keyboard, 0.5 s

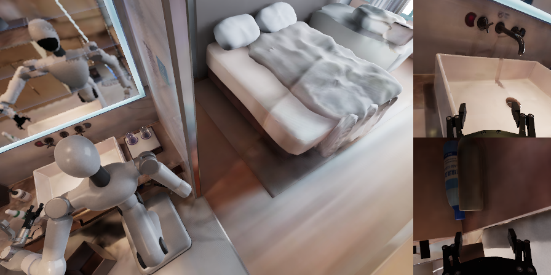R -418 1669 603, -83 48 27, 54 82 18, 70. L -1060 1270 319, -6 10 99, 95 -31 9, 70. Camera 1730, 0 84 55, 100 0 0

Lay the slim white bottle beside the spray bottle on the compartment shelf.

L> a77 f52 s76 q18 j13
